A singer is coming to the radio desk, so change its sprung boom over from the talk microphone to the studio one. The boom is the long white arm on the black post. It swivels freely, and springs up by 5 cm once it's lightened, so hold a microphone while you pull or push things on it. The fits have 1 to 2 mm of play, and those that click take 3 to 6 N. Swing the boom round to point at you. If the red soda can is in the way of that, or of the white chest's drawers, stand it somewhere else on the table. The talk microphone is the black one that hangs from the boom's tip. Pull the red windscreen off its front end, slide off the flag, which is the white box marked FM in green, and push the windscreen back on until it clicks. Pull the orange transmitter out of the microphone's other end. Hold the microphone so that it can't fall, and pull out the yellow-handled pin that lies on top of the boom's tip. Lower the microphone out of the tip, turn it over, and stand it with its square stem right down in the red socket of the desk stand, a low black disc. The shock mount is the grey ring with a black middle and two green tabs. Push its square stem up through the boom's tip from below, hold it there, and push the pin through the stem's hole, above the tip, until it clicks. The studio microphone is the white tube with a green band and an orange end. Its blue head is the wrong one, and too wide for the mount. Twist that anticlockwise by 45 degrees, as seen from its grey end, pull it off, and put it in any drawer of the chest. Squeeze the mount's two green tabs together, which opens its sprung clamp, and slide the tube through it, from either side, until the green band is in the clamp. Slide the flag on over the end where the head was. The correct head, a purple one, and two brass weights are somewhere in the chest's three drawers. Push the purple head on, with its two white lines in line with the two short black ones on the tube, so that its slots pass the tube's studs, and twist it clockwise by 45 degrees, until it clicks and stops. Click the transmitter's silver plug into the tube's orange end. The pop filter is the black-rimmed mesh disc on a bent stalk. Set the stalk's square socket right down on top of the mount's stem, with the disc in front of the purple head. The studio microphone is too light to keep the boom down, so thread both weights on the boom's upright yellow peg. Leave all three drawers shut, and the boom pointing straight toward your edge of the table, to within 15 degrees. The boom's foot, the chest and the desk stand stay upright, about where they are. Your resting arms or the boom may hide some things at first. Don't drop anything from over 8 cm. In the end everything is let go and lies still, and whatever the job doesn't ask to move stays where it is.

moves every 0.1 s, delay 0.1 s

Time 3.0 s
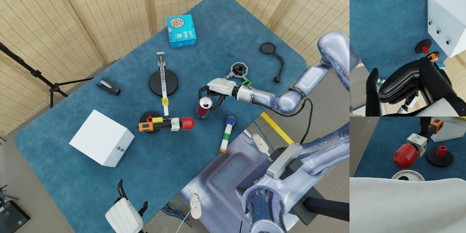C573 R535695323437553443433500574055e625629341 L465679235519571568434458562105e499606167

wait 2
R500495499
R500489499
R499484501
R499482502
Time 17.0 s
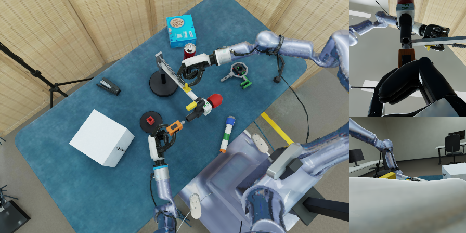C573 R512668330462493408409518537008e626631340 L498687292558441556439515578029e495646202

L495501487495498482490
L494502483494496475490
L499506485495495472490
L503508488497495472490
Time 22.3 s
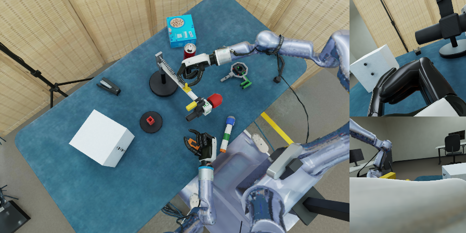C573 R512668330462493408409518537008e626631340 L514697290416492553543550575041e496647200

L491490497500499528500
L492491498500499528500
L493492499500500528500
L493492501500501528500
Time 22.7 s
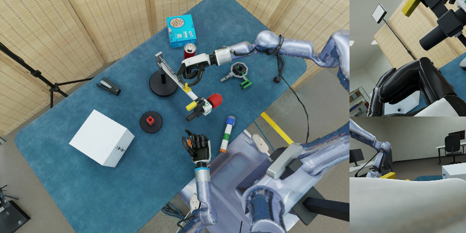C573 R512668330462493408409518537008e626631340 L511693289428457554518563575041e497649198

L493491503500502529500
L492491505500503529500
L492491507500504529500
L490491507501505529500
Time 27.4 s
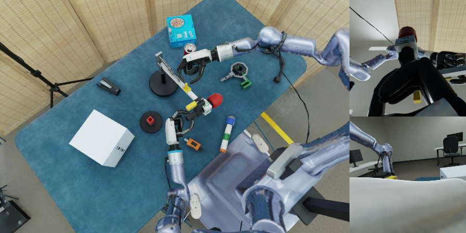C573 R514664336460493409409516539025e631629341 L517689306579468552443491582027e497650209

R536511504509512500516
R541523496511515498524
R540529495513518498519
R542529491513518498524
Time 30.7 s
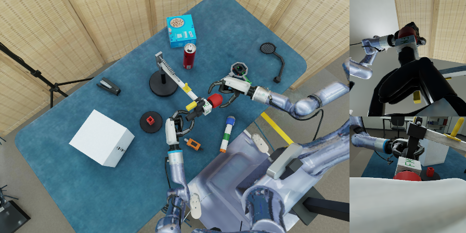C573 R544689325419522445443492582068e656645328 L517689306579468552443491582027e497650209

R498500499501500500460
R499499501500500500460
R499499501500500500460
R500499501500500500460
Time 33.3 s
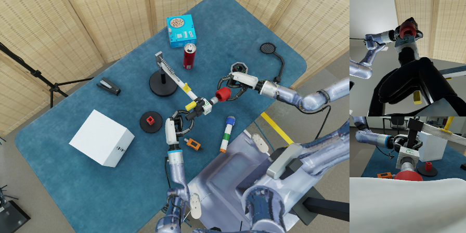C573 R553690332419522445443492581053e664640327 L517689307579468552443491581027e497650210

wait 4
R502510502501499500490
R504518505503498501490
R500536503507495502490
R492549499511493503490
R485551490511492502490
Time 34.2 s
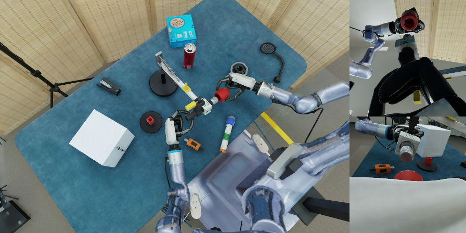C573 R553704335421525444439483578053e660646324 L517689307579468552443491581027e497650210

R479543486510492503490
R484532489506495502490
R492524493503498501490
R497514497
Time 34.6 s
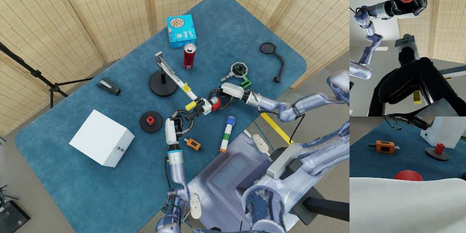C573 R548719331424528441435475572053e650657320 L517689307579468552443491581027e497650210

R498508498
R498502499
hold
hold
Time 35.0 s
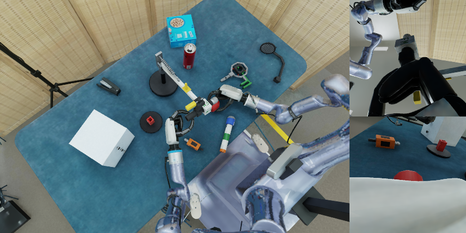C573 R548721331424528441435475571053e648659319 L517689307579468552443491581027e497650210

hold
R499499499500500500529
R500499500500500500529
R500499500500500500523
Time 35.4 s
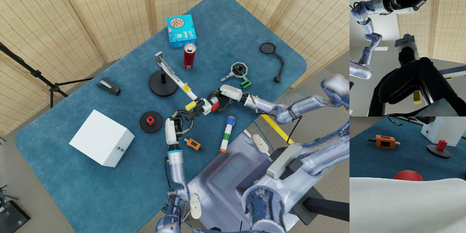C573 R548721331425528441435475571065e648659319 L517689307579468552443491581027e497650210

R501500501500500500507
R504497503
R507494504
R513485506498501500500
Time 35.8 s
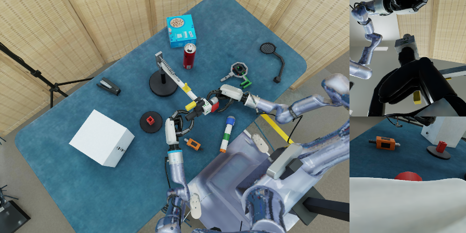C573 R549720331425527440435474571068e650657320 L517689307579468552443491581027e497650210

R517477508494501500500
R515472505485503501500
R510469500477505502500
R507472497472505502500
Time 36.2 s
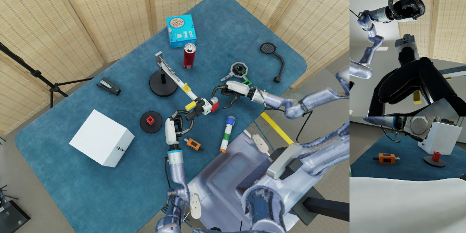C573 R553708331422512439438489577068e658649324 L517689307579468552443491581027e497650210

R507476499471505502500
R506484499471504500500
R505489499471503499500
R502492498471502497496
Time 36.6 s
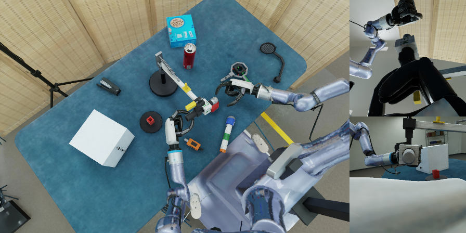C573 R555700330418484445443523579068e662639329 L517689307579468552443491581027e497650210

R499494498472501496500
R497495496472501495500
R496496495472501494500
R495494494472501492500
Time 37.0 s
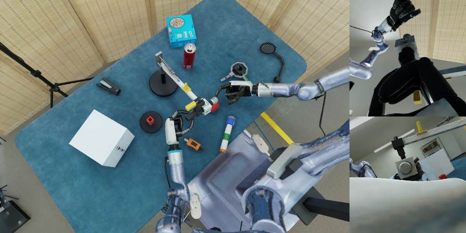C573 R554697329415467459447558562068e660629334 L517689307579468552443491581027e497650210

R495492494473501490500
R496490496473503489500
R498490497474503488500
R498491497475504486500
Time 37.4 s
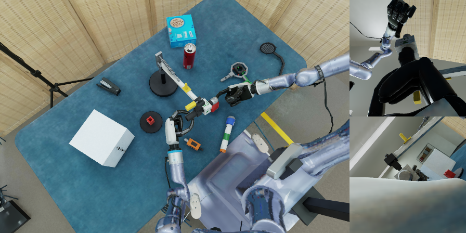C573 R553694327408468476461585535068e654619339 L517689307579468552443491581027e497650210

R498491498475506485500
R494492495477507484500
R491494493478508483500
R484495488480509483500
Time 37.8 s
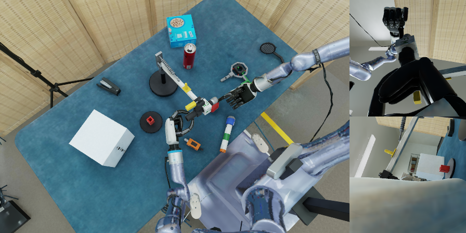C573 R550691326401485497485599504068e643607342 L517689307579468552443491581027e497650210

R478495485481510483500
R481496485486507487500
R486497489492505491500
R494499494496503495500
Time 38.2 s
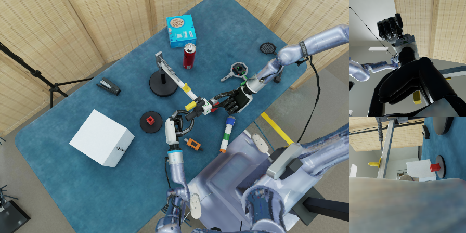C573 R543690321401506512504598483068e630599342 L517689307579468552443491581027e497650210

R497499497
hold
hold
hold
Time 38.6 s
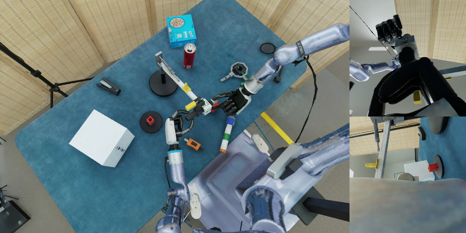C573 R542690320401507512505598482068e626598342 L517689307579468552443491581027e497650210

hold
R496500498
R490499496
R484498494
R481499493
R485499494
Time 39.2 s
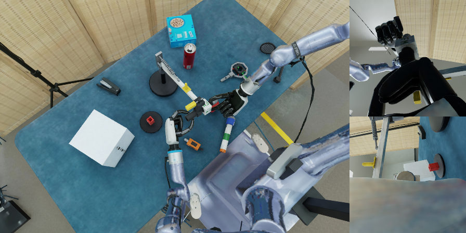C573 R536690318401508512505598482068e622598341 L517689307579468552443491581027e497650210

R490499496
R495500499501500500460
R498500499501500500460
R499500499500500500460
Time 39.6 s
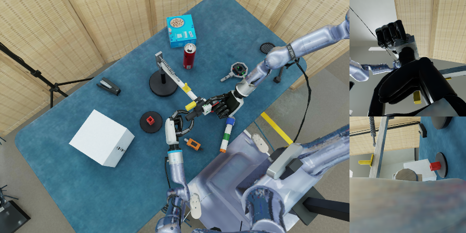C573 R534690317401508512505598483045e619598341 L517689307579468552443491581027e497650210

R500500500500500500461
R500500500500500500462
R500500500500500500462
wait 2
R502500501
R505500503
R512501508
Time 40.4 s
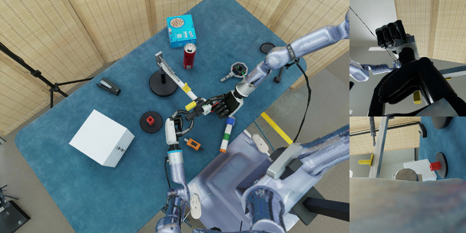C573 R534690318401508512505598482045e620598341 L517689307579468552443491581027e497650210

R517501512
R521502515
R524502517
R525502519
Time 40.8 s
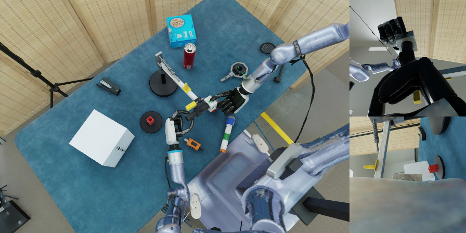C573 R542690323401507512505598483045e627598342 L517689306579468552443491582027e497650210

R525502519
R521501516
R518501513
R510500508
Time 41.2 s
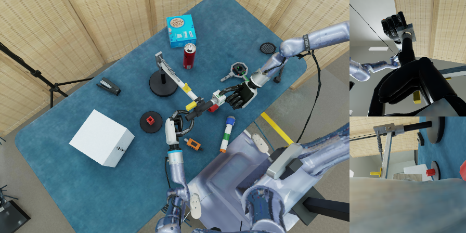C573 R551691329401508512506598483045e634599342 L517689307579468552443491581027e497650210

R502499504
R499498501
hold
hold
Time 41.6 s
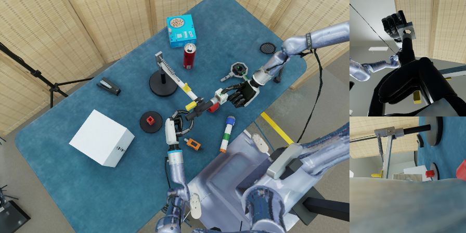C573 R552691330401508512506598482045e638601342 L517689307579468552443491581027e497650210

R507501503496503501490
R514503505492507501490
R523509507484514501490
R527510506479519502490
R518511498476521501490
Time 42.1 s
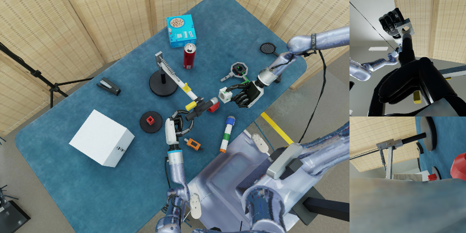C573 R560694333404510528499593463045e645607342 L517689307579468552443491581027e497650210

R505509489475520501490
R493511480475519502490
R488515475476520501490
R485517473476520502490
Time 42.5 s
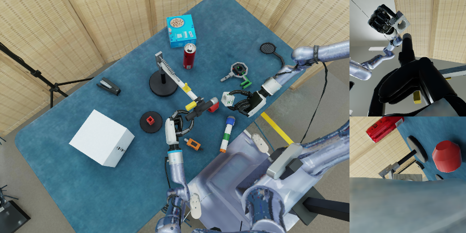C573 R559699325416523549483574435045e653620339 L517689307579468552443491581027e497650210

R486518475477520503490
R483518477476521503490
R479515477476521504490
R474512481476520504490
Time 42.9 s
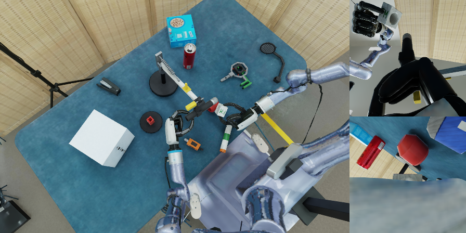C573 R552706316431539561459548423045e656638332 L517689307579468552443491581027e497650210

R471511483475519504490
R470511487475519504490
R472513488475519504490
R476516492477517504490
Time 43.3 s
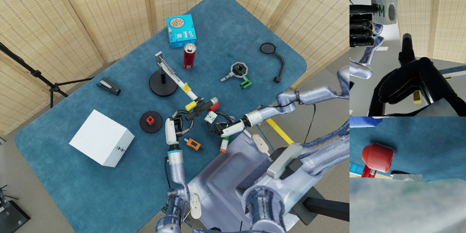C573 R540711310445557561436517425045e653655320 L517689307579468552443491581027e497650210

R480519494479515504490
R488521496487509503490
R494522497494504502490
R498516499
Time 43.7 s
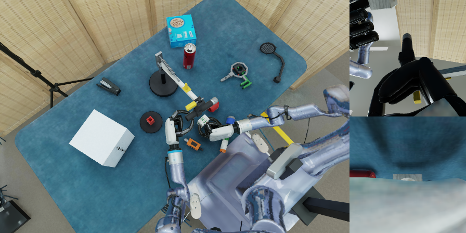C573 R535721308452567556425501434045e648665310 L517689307579468552443491581027e497650210

R498508498
R499503498
hold
Re498498504
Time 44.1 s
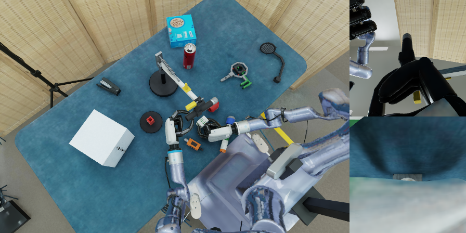C573 R535723308451567556425500434045e646667308 L517689307579468552443491581027e497650210

Re498498505
hold
hold
hold
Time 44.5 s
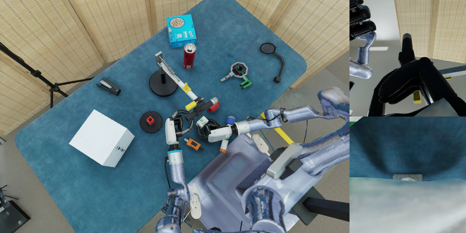C573 R535723308451568555425500434045e645667309 L517689307579468552443491581027e497650210

hold
R500500500500500500529
R500500500500500500529
R501500500500500500523
R501500499500500500507
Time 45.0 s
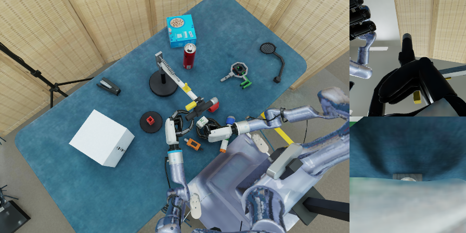C573 R535723308451567555425500434060e646666309 L517689307579468552443491581027e497650210

R504499496
R506497493
R514493488503498499500e516495501
R520489485506497499500e523492500
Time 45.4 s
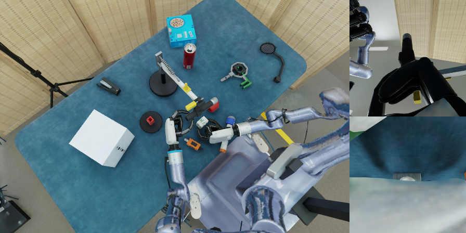C573 R537720304450566556426501433061e649665309 L517689307579468552443491581027e497650210

R520483493515494499500
R518476502523491499500
R516474508527490500505
R514475510528490501505
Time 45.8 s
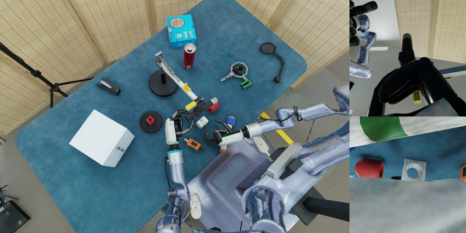C573 R544710303442547566435522428061e658659313 L517689307579468552443491581027e497650210

R511477511529490502505
R509478511529491502500
R507481511529492503500
R506483511529492504500
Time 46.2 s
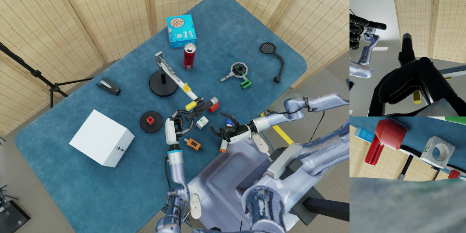C573 R548701307431514571443549434062e663652317 L517689307579468552443491581027e497650210

R505486511529494505505
R504487511530495506505
R504489511529496505500
R504491511529496504500
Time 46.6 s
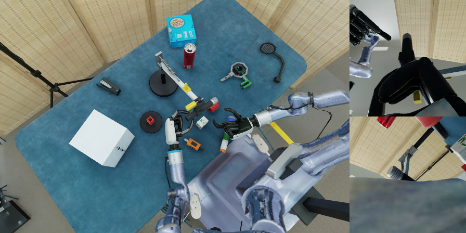C573 R550695311425478562443569456064e667650316 L517689307579468552443491581027e497650210

R505492509530497503505
R506493508530498502505
R508494507530498499505
R509494507530498497500
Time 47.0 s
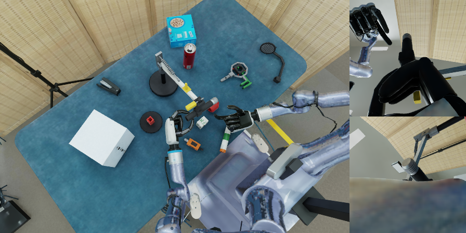C573 R552692313423452542442581487065e671649314 L517689307579468552443491581027e497650210

R510495506530497495500
R511496505529497493500
R510498503529496491505
R508500503529495489505
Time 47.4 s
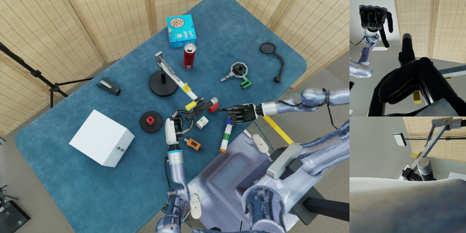C573 R556689314417447515450584520066e673642318 L517689307579468552443491581027e497650210

R503502504528493488505
R499504506528493488500
R493506508528492488500
R490509509527491489500
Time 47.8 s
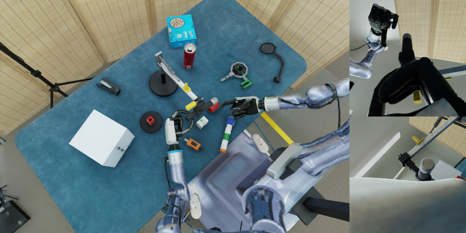C573 R556691316409462485460578549068e664631330 L517689307579468552443491581027e497650210

R485512513527491490500
R483514514527490490500
R482516516527489490500
R483518516526488491500
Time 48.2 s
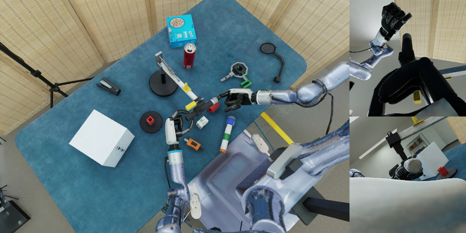C573 R549697321409488460461559571068e647625340 L517689307579468552443491581027e497650210

R487519517524487490500
R490519516524486489500
R495519517523484489500
R499519517521483489500
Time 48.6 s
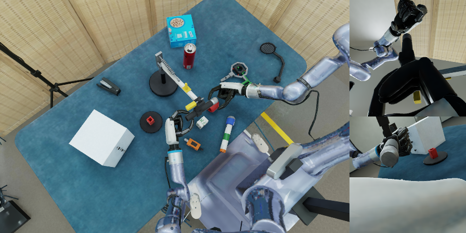C573 R546706329421519442452538579068e632620343 L517689307579468552443491581027e497650210

R505518516520481488500
R507517515519480488500
R506513511514485491500
R504508507509489494500
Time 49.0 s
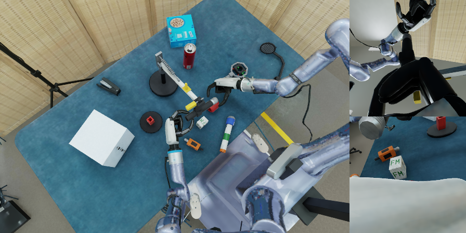C573 R548713335442547434438527573068e624615343 L517689307579468552443491581027e497650210

R502504502504494497500
hold
hold
hold
